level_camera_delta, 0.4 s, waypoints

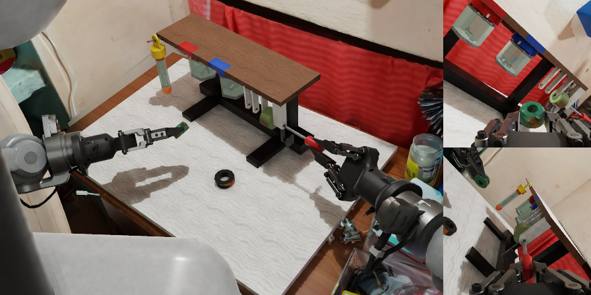R 92 577 573, -50 16 85, 45 -79 41, 15. L -154 597 659, 95 8 29, 27 -67 -70, 33. Camera 736, -8 70 71, 99 12 0

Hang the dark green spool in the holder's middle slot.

R500500500500500500485 L583479491453492468493
